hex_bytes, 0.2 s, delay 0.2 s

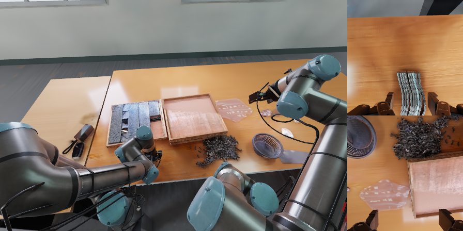R 406 513 517, -7 89 45, -100 -4 -6, 87. L -141 905 396, 1 100 -1, -100 1 -7, 54. Camera 925, 0 76 64, 100 1 0

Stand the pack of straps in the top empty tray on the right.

80080080080080080000A8007FE804800800800619
